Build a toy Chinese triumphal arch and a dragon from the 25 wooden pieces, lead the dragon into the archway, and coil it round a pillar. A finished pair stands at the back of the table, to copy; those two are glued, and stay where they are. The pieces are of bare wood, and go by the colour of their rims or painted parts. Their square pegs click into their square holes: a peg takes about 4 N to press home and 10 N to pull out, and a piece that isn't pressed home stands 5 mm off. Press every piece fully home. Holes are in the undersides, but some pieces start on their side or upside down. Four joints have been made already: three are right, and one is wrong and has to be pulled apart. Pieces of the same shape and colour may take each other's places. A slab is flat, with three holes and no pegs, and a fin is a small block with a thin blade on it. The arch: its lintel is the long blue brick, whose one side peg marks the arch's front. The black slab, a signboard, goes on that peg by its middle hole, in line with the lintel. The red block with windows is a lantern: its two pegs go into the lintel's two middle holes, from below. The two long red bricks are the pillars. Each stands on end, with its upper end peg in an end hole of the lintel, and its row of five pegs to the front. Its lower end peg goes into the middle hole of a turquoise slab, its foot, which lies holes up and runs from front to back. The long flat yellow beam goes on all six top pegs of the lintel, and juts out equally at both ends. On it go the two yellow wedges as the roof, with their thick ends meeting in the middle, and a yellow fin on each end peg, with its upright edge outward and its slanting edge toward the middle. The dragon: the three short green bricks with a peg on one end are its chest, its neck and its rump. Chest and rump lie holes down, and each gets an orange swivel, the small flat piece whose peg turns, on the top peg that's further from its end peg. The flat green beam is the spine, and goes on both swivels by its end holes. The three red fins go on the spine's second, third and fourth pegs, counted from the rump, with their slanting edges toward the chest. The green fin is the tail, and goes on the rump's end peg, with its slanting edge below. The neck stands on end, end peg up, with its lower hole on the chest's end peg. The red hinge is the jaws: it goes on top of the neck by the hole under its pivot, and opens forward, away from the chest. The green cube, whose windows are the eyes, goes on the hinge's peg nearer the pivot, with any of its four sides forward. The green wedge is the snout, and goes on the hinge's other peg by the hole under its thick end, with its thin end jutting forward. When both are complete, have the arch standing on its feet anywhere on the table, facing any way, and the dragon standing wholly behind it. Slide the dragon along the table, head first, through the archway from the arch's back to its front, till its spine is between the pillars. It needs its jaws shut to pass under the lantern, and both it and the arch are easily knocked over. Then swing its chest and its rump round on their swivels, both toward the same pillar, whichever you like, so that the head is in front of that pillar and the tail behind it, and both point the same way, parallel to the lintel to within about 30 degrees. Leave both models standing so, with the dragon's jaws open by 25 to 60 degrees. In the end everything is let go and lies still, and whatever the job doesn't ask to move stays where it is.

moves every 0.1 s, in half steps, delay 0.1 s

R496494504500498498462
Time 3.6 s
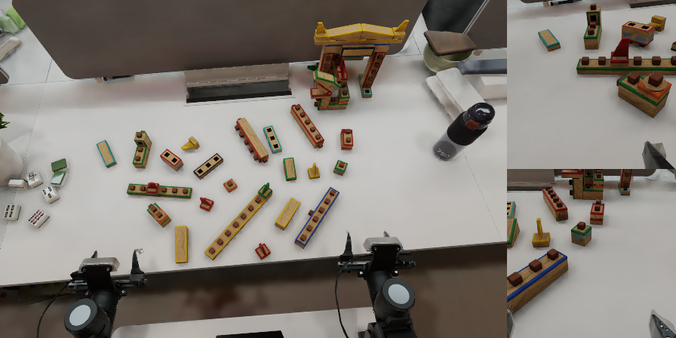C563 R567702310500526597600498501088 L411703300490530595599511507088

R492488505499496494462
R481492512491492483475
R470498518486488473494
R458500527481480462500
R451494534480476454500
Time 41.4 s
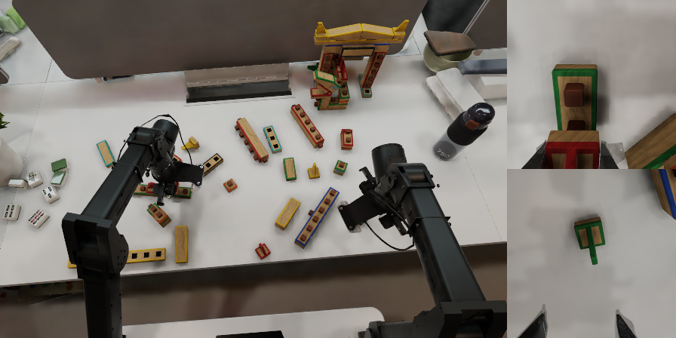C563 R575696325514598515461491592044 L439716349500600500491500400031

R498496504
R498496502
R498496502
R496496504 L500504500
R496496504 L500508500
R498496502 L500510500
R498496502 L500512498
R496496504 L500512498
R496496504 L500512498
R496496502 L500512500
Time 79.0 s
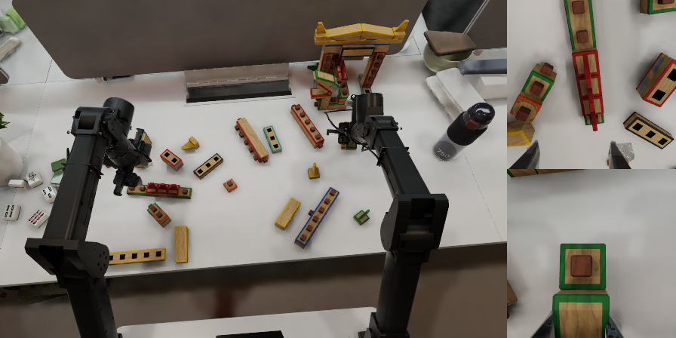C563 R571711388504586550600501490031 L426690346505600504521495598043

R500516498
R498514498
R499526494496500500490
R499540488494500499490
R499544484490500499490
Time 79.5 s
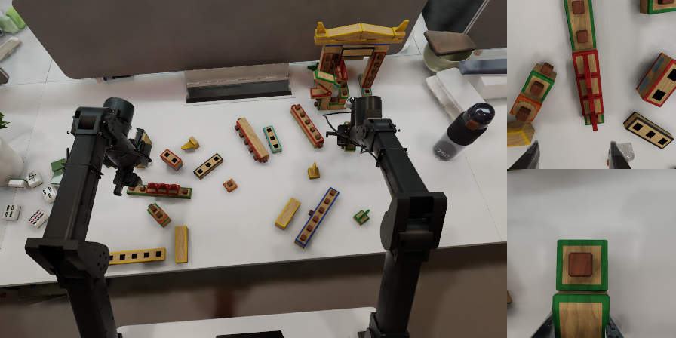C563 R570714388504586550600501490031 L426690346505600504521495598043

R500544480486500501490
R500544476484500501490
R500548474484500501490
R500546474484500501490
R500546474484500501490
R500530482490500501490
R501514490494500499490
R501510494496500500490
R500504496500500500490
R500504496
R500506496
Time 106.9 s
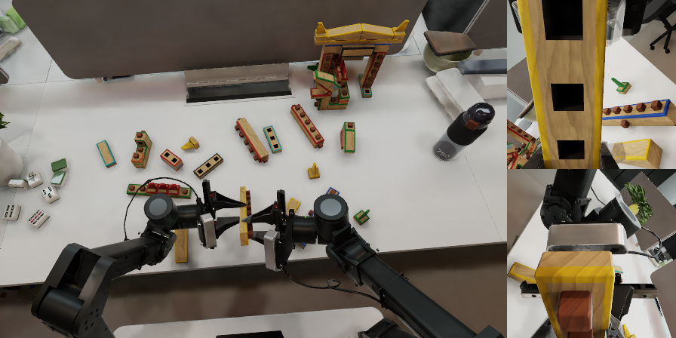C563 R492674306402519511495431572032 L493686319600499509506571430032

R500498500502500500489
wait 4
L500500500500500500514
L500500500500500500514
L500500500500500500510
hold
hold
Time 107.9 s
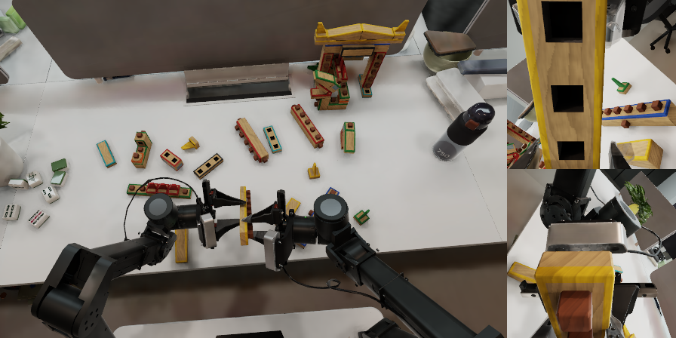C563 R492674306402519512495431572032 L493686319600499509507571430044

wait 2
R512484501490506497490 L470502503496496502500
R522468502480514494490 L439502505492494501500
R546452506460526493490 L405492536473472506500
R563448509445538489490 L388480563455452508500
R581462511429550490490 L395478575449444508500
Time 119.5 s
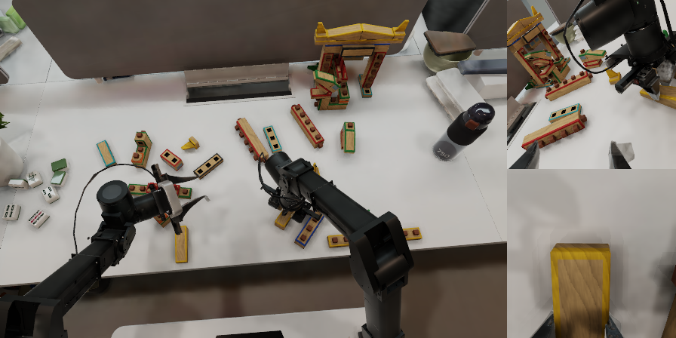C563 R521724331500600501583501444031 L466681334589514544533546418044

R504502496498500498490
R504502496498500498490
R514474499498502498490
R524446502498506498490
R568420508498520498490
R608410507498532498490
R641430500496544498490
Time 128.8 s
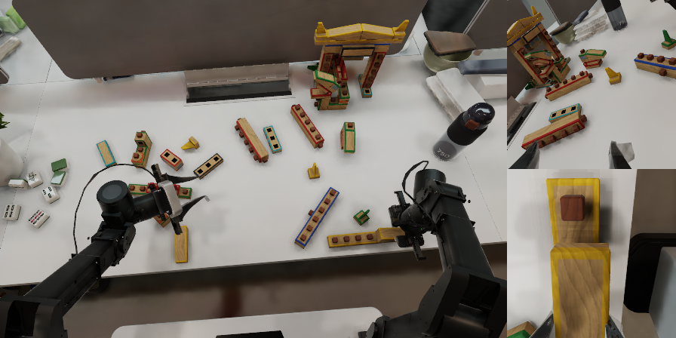C563 R591716314500600499506499400031 L466681334589514544533546418044

R502498504
hold
hold
hold
hold
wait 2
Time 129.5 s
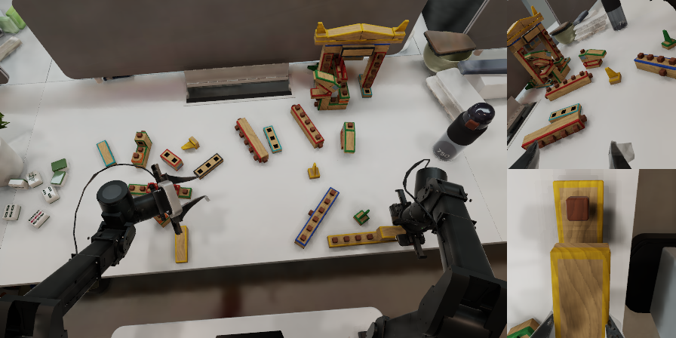C563 R591715314500600499506499400031 L466681334589514544533546418044

hold
R500502500502500500490
R500506500
R500504502
R502502502
R500502502
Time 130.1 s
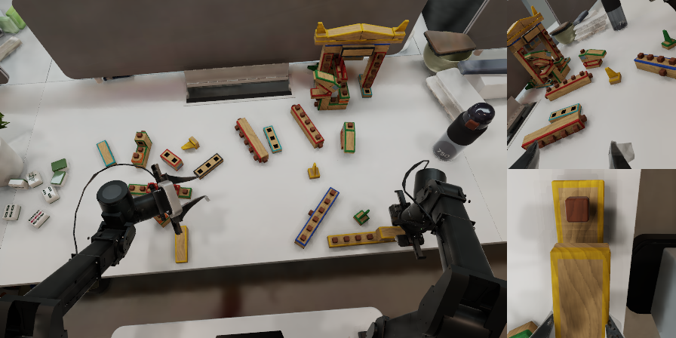C563 R591716314501600500506500400031 L466681334589514544533546418044

hold
hold
hold
R500500500
R500502500
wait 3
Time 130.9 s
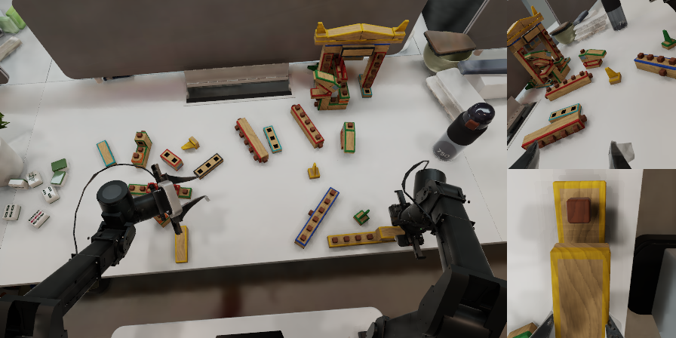C563 R591716315501600500506500400031 L466681334589514544533546418044

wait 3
R500502500502498500490
R502504500
R502504502
R500506502
R498510500
R500510500
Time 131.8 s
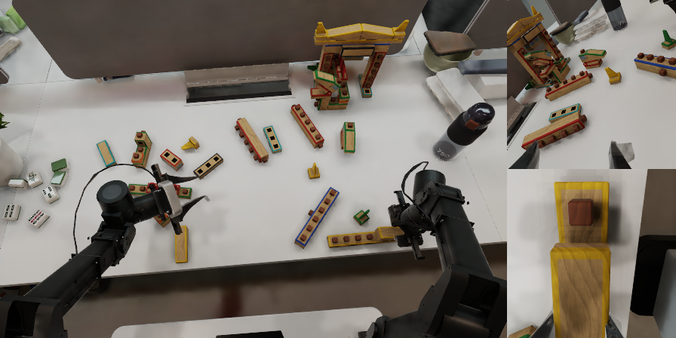C563 R591718315501600501506501400031 L466681334589514544533546418044

R500506500
hold
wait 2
R498512496498498502490
R497522490494498503490
R495528486492500503490
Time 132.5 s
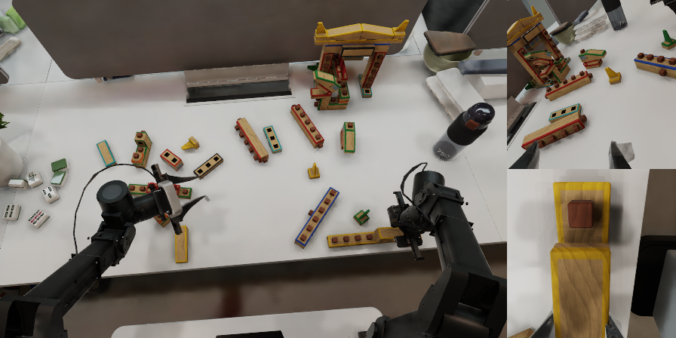C563 R591718315500600501507501400031 L466681334589514544533546418044

R494536481490500503490
R496528482490500503490
R497522486492500503490
R499514492496500502490
R498508498498498500490
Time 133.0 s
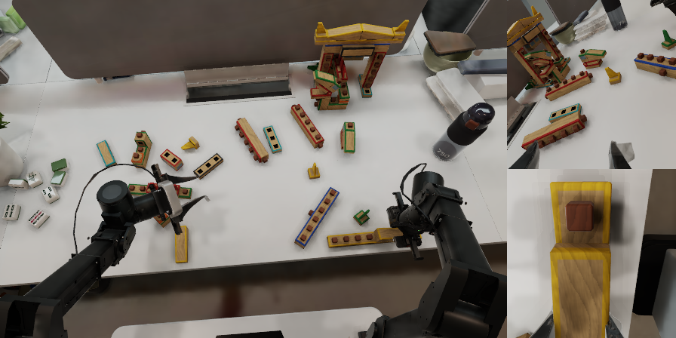C563 R591719315500600501507501400031 L466681334589514544533546418044

R500504500500498500490
R500502500502500500490
hold
hold
hold
hold
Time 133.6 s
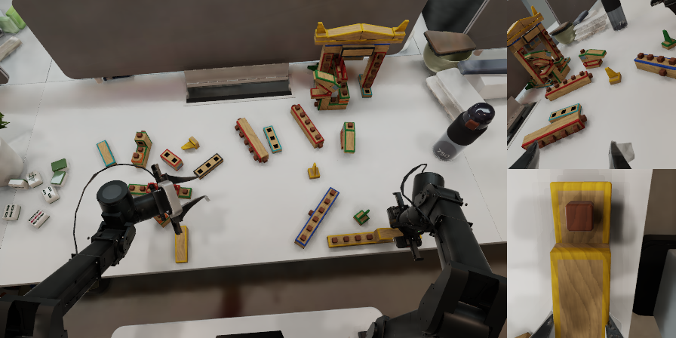C563 R591719315500600502507502400031 L466681334589514544533546418044

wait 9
R500504500498500500514
R500504500498500500514
R500502498498500500510
hold
R502496500
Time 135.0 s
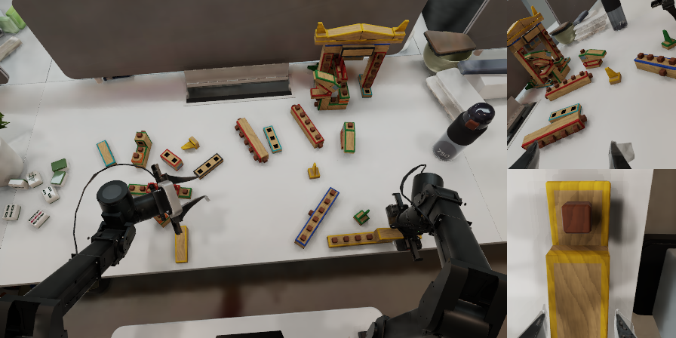C563 R591721314499600501507501400044 L466681334589514544533546418044

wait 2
R494468505500494498500
R487440511500488496500
R448440546507450493500
R415456577511416491500
R393472597513394489500
R395478602513390487500
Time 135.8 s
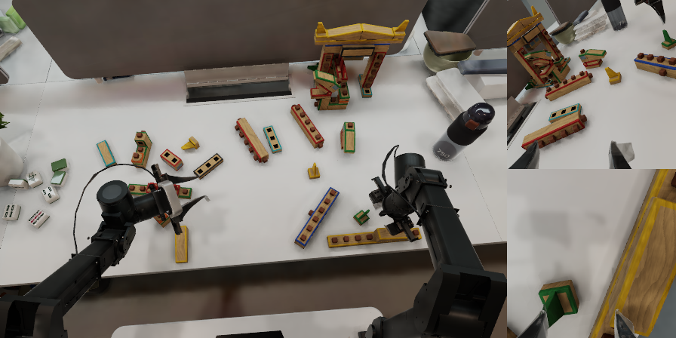C563 R576710328501600508550506414044 L466681334589514544533546418044

R395478606515390485500
R395478606517390483500
R395478606519390484500
R395478606520390482500
R418496587515412485500
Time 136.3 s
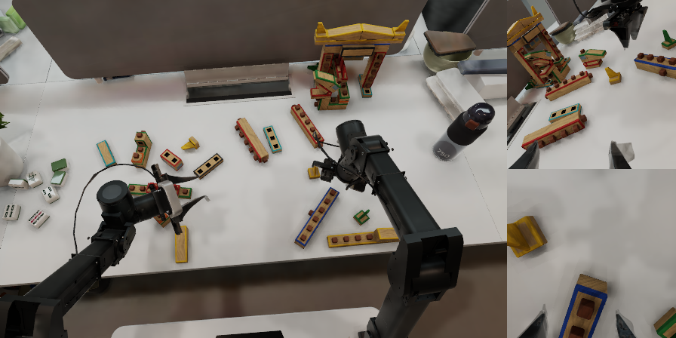C563 R553707351499598520597506476044 L466681334589514544533546418044

R440514565511434487500
R473512534507466493500
R491500517506486497500
R499490508504496500500
R501490506
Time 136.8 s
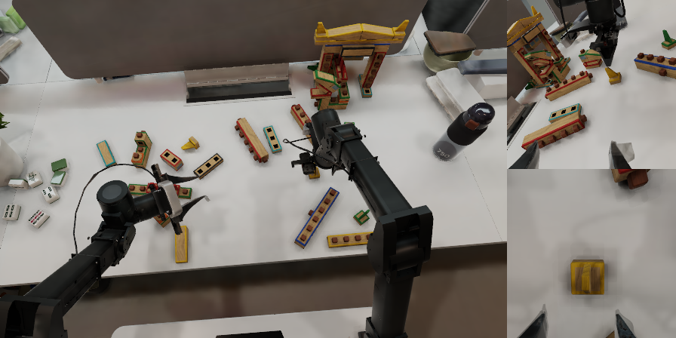C563 R543710361497597524599500514044 L466681334589514544533546418044

R500490504
R498492504
R498492504
R500494502
R500494502
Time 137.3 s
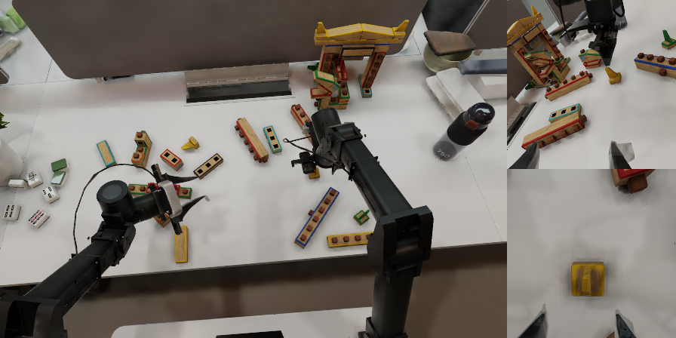C563 R542709361497597525599500514044 L466681334589514544533546418044

R500494502
R500494502
R500496500
R500496500
hold
hold
hold
R500496500
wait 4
R499522506502500500480
R499546512502500500480
R499560516502500500489
R496562518
R497540512
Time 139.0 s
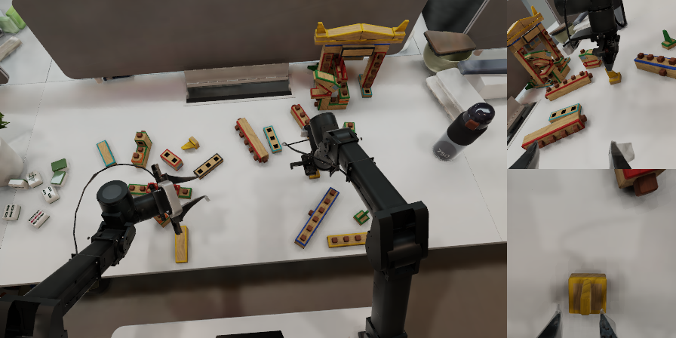C563 R542716363496597526599500514025 L466681334589514544533546418044

R499518508
R500506504
R500506502
R500506502
R500506502
R500506500
R500506500
R500506500
R502506500
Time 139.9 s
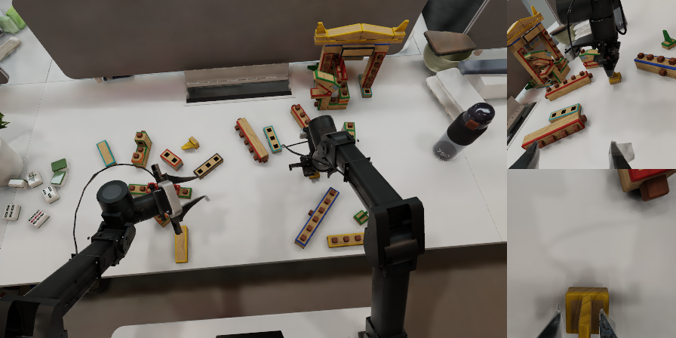C563 R542719364496596526599500514025 L466681334589514544533546418044

R500506500
R500504500
R500504500
R500504500498502500476
R500504500498502500476
R502504498498500500489
R502504498
R500504498
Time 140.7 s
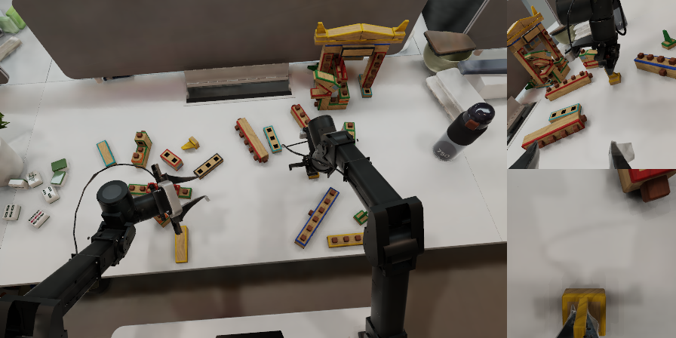C563 R542720364496596526599500514006 L466681334589514544533546418044

hold
R503474490498496498496
R504444482498490498496
R509416443495456494496
R514404409491428491496
R518430377489402493496
R520462361486390495496
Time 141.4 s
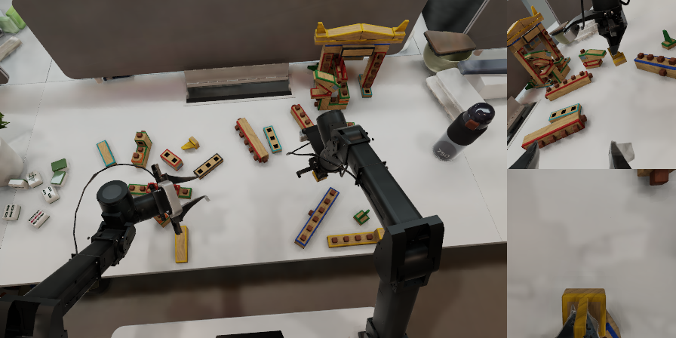C563 R544704353493597522590497543006 L466681334589514544533546418044

R520480357490384499496
R518486361496382504496
R516512363501384508496
R515538367503388512496
R508556408503418512496
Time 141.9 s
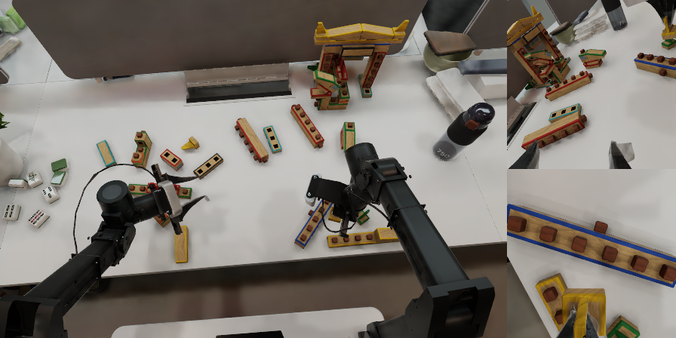C563 R550702320480598504524501597006 L466681334589514544533546418044

R502562450505448510496
R497540486505476506496
R494512498504490504496
R494498501
R494500496
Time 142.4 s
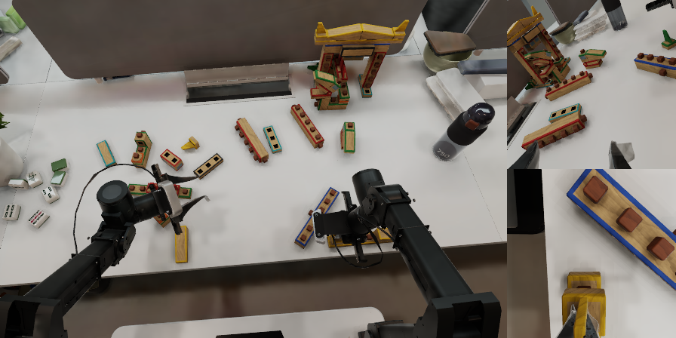C563 R552711311475597500494499600006 L466681334589514544533546418044

R497500494
R497500494
R495500494
R495502494
R496502496
R496500496
R496500496
R494500496
R495500494
R495504494
R493508493496500506496
R493510493496500506496
R495512494
R497512494
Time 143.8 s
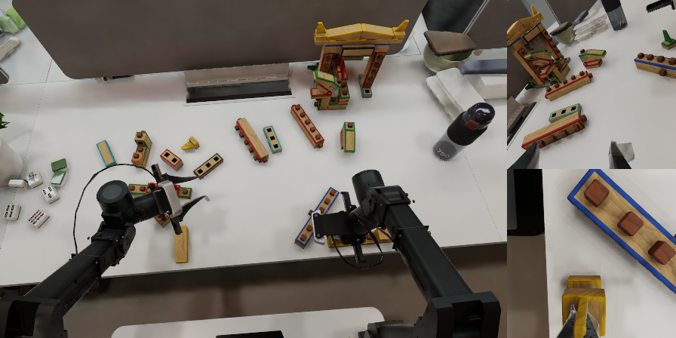C563 R551712311474597499494499600006 L466681334589514544533546418044

R496512496
R494514496
R494514496
R499516494496500500496
R503518492494500498496
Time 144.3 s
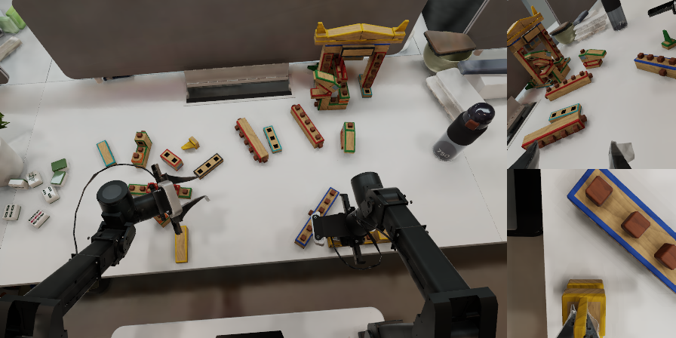C563 R551714310474596499493499600006 L466681334589514544533546418044

R505520490494502498496
R507524487492502495496
R507518489492502495496
R507514489492500495496
R503508492496500498496
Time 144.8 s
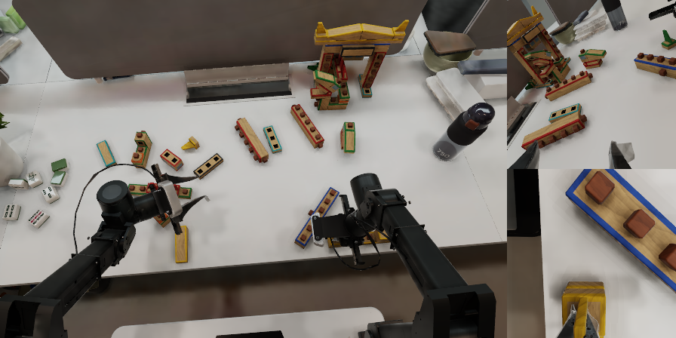C563 R551716310474596499493499600006 L466681334589514544533546418044

R498502496498500500496
R498502496
R498504496
R499504494
R498504496
R498504496
R499504494
R498504496
R498504496
R498504496
R499504494
R498504496
R498504496
R498504496
R498504496498500500540
R498504496498500500540
R500502496498502502535
R500500496498502502515
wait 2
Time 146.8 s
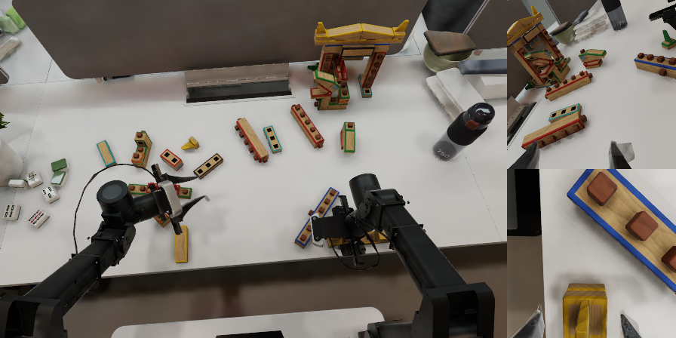C563 R551716310474596498493500600050 L466681334589514544533546418044

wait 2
R494472496498504500500 L483500491496492502500
R490446495498508496500 L467498481492484503500
R440452493495528486500 L437496467481466506500
R395476487492548475500 L416496455475454510500
R369492487494564473500 L398498447467446509500
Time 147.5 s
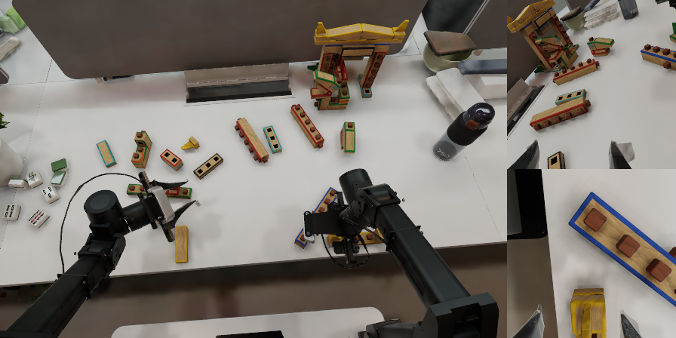C563 R543709309479598499502502600050 L458679329581520555544543421044

R368498491502574474500 L393504441463442509500
R364500495510576479500 L389510436459440507500
R362498496518578481500 L389510434457442504500
R364498499523578490500 L385508432456442500500
R364498497527578494500 L384502428458440498500
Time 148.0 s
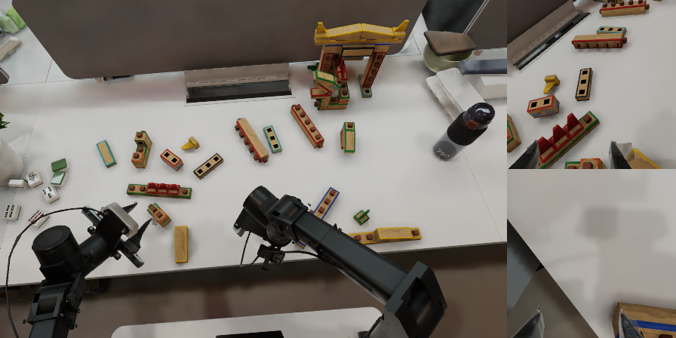C563 R504709306499599510554492584050 L429676314544543579577527443044

R364496497532576503500 L382504422456440496500
R364496497535574509500 L380504420454440492500
R364494499537574517500 L382502418457444490500
R363494501536572523500 L387500416457446486500
R367492501536568531500 L402500424463454485500
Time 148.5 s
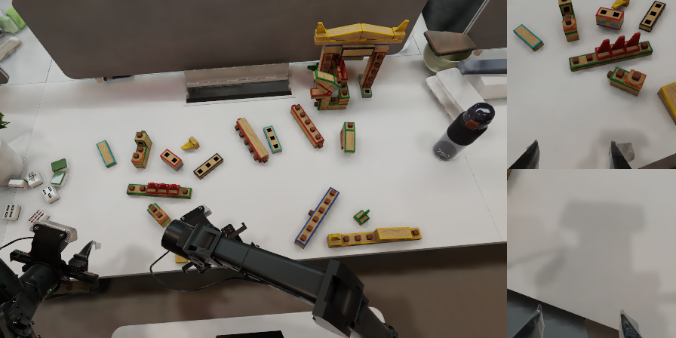C563 R472710304503595531587483546050 L401674298509565575597511479044

R373492501535564537500 L414498430469460483500
R407506510527550532500 L453500458481480490500
R438522519520536524500 L489504483490496495500
R472514520513520513500 L506502495
R490498519511510507500 L504502496
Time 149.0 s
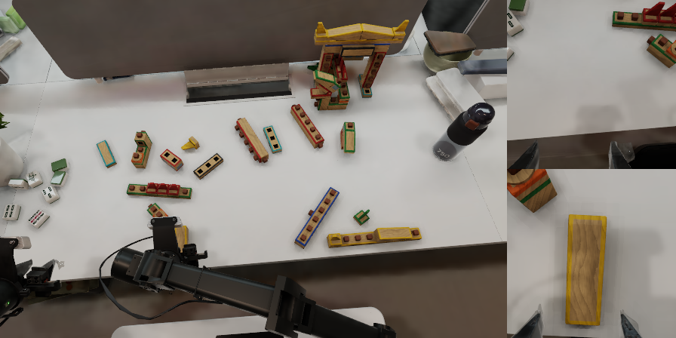C563 R447715303497588547600499508050 L387673288499577564600501500044

R497486514510504503500
R499486514508502503500
R499488510508502501500
R499488510506502501500
R501488510506502501500
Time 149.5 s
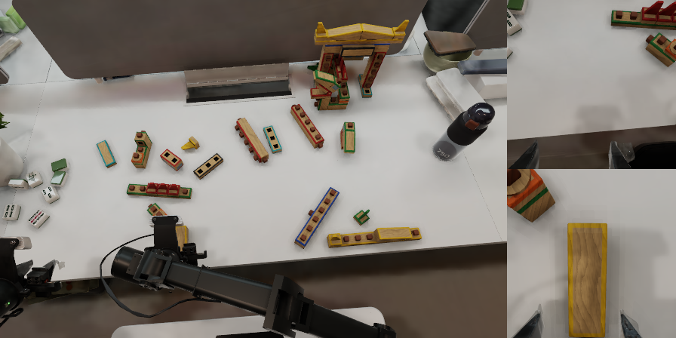C563 R447714304497588548600500506050 L387673287500577564600501499044

R501492510506502501500
R501494510506502501500
R501492510506502501500
R501492510506502501500
R501492508506502501500
R501492510506502501500
R499492510506500501500
R499490510506500501500
R499490508506500501500
R499492508506502501500
R500512522508502501500
R501532536508502501500
R496542542508500503500
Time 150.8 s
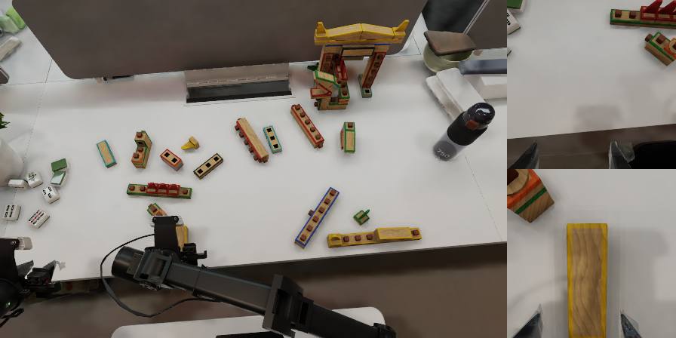C563 R447718305498588548600499506050 L388673287500577564600501499044

R492540544508500505500
R494522528508500503500
R495504514506500502500
R496492506506498501500
R496490506506500501500
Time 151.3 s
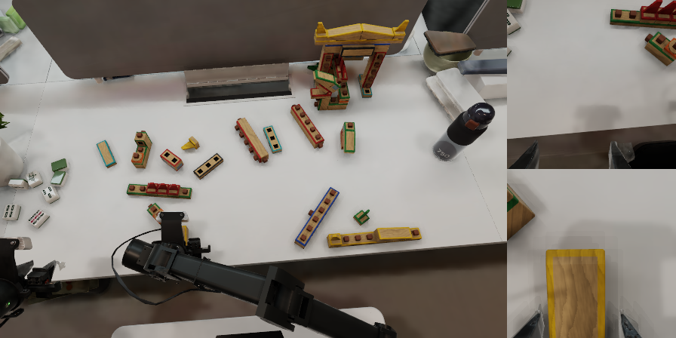C563 R447724310497587549600500505050 L388673287500577564600501499044

R495490508506500501500
R498490506506500501500
R499492506
R499492506
R499492506
R499492506
R499492508
R499490508
R499490508506500501500
R497490508506500501470
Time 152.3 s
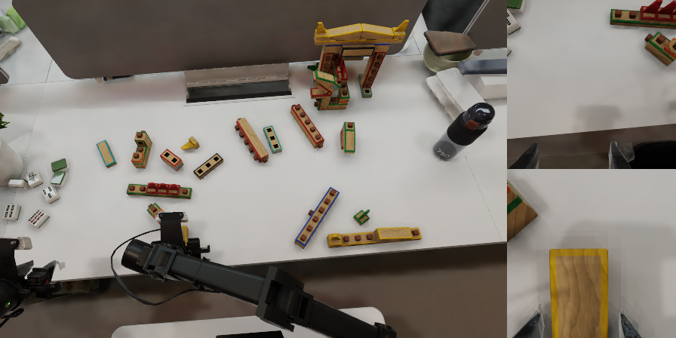C563 R447724310497587549600500505050 L388673287500577564600501499044

R497490508506500501470
R497490508506500501482
R499490508506500501490
R499492508506500501490
R499492508506500501490
R507462513506504501490
R517434515504508500490
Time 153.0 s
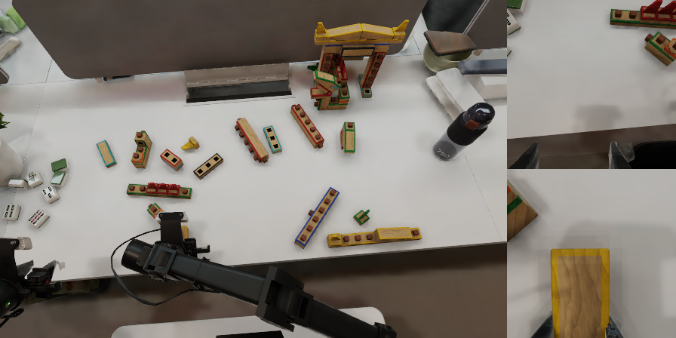C563 R447723310498587549600500505031 L388673287500577564600501499044

R553406543504520500490
R585392565502532500490
R613394584502544502490
R625406583502548500490
R635430570502548500490
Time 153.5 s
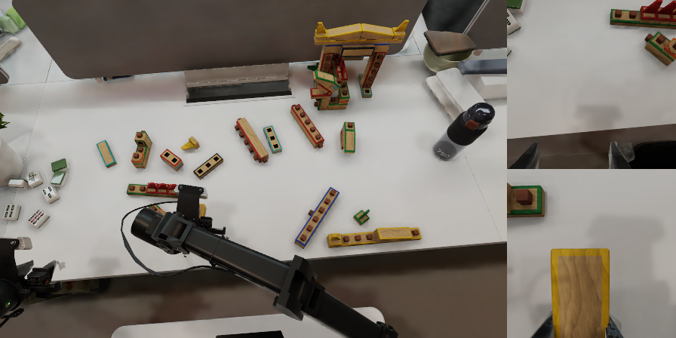C563 R466703324510588547598500479031 L388673287500577564600501499044

R642446558502548500490
R646456548504552500490
R649464543504552500490
R656472529504554500490
R657476519506554501490
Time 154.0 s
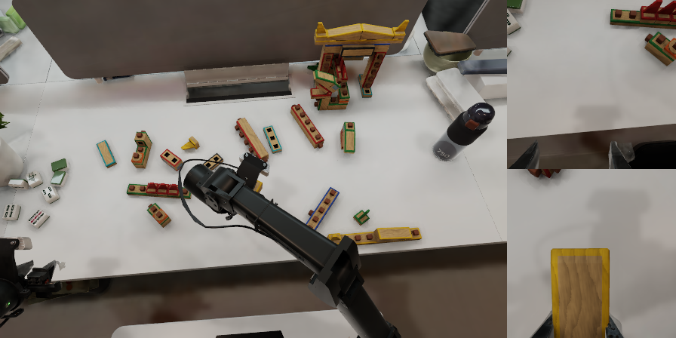C563 R498696333527589538584498445031 L388673287500577564600501499044

R654480503506554501490
R653484495506554501490
R652492479506556499490
R649500466508556499490
R642518454508556497490
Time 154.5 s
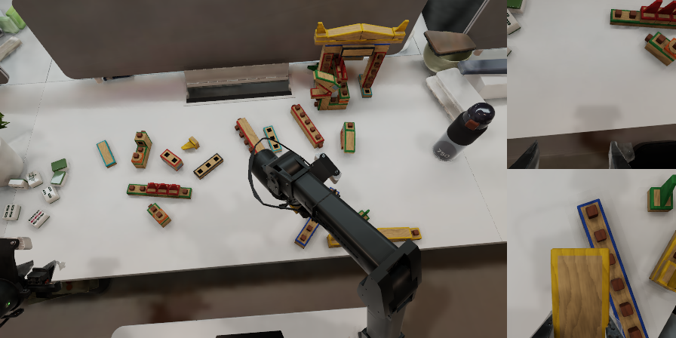C563 R536694330541589522552498414031 L388673287500577564600501499044

R635532447508554497490
R619558442506550497490
R607576441508546495490
R572578460508534497490
R542570479508522497490
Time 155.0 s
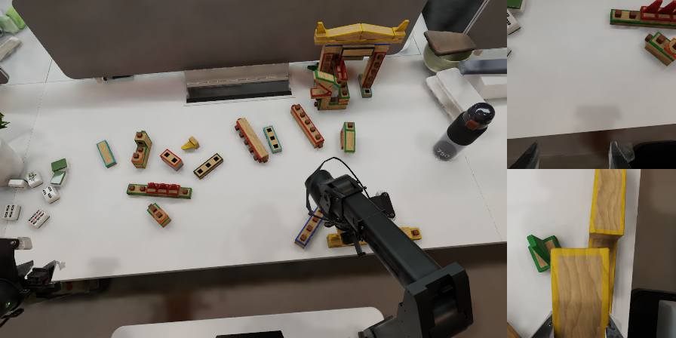C563 R565708314548587504513497401031 L388673287500577564600501499044

R518538500508510497490
R510510505506502497490
R505496508
R508496505
R508496503
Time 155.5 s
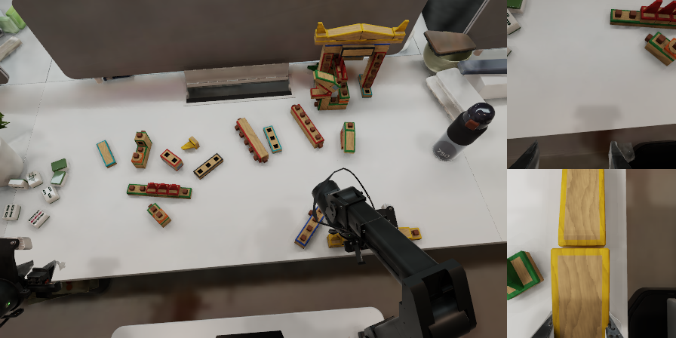C563 R568715313548588503506500400031 L388673287500577564600501499044

R508494503
R508494505
R508494505
R506494504
R506494504
R508494505
R508494505
R508494505
R508496505
R510500505502500496490
R508502505
R508502503
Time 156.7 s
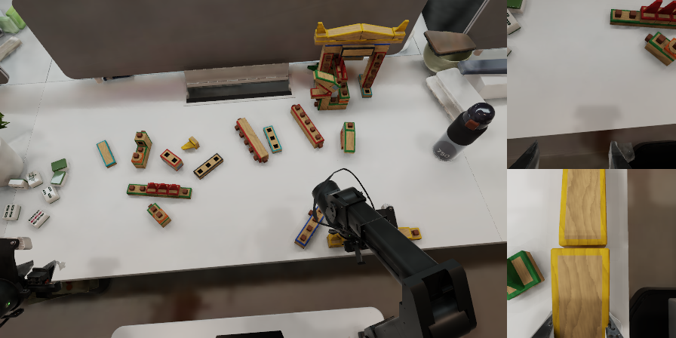C563 R568716313548588504506501400031 L388673287500577564600501499044

R506500502
R506498502
R506498502
R508498503
R506498502
R506498502
R506498501
R506498501
R508498503
R508498503
R506498502
R506498502
R506496502
R508498501
R510498501499498494490
R508498501
R508498503
R508496503
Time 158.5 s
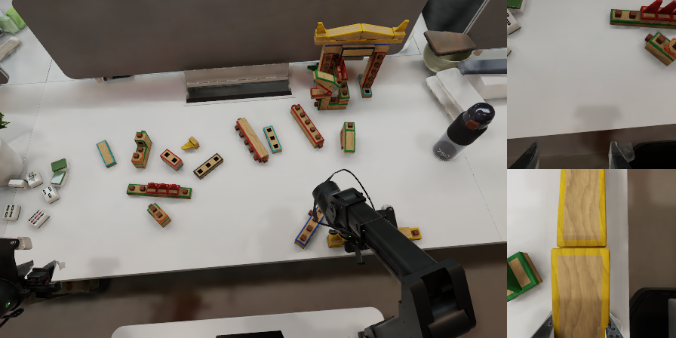C563 R568716313548588503506501400031 L388673287500577564600501499044

R508496503
R508496503
R508496503
R508496503
R506496502
R504498500
hold
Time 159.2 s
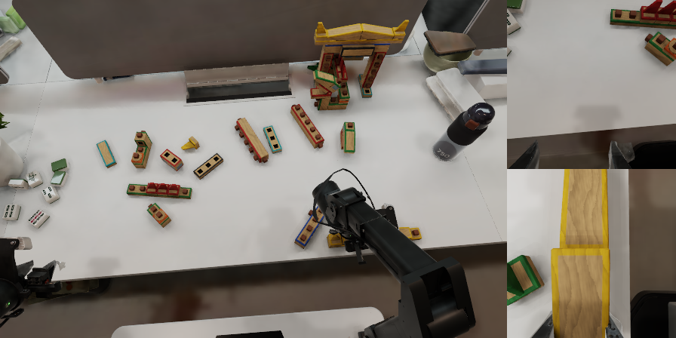C563 R569716313549587504506501400031 L388673287500577564600501499044

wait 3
R502502500
R502504498
R500508500
R500510500
R500512500
